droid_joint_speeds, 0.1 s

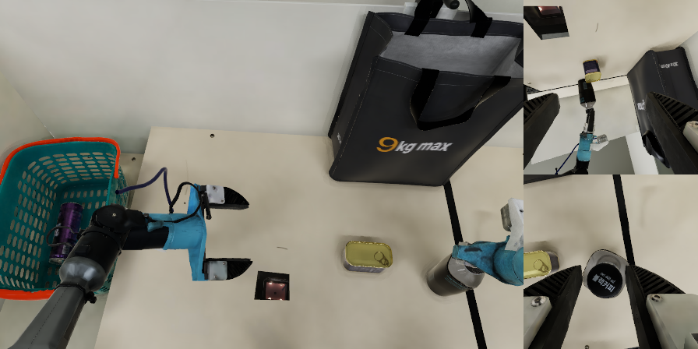R joints -11 69 -60 2 63 -2, 276 -334 313, 36 -6 -93, -17 -99 -1, 48. L joints 0 84 -50 -65 63 -55, 298 100 308, 25 -80 -55, 96 14 24, 91. Camera 46 59 974, 50 2 -87, 6 -100 2

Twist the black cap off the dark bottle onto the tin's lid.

[0.02, 0.01, -0.01, -0.02, 0.02, 0.00, 0.92, 0.00, 0.00, 0.00, 0.00, 0.00, 0.00, 0.00]
